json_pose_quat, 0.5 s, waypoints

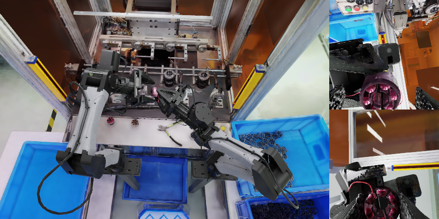R 214 45 434, 52 82 25, -5 31 -95, 36. L 211 65 445, 18 -83 -53, 98 9 19, 71. Camera -196 6 1076, 47 1 -88, 4 -100 1
{"right": {"position": [0.214, 0.045, 0.434], "rotation": [0.777, -0.569, 0.231, -0.137], "gripper": 0.036}, "left": {"position": [0.211, 0.065, 0.445], "rotation": [0.409, 0.622, 0.614, -0.261], "gripper": 0.071}}

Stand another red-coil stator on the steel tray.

{"right": {"position": [0.213, 0.044, 0.436], "rotation": [0.780, -0.566, 0.230, -0.139], "gripper": 0.024}, "left": {"position": [0.205, 0.133, 0.449], "rotation": [0.460, 0.549, 0.682, -0.146], "gripper": 0.070}}
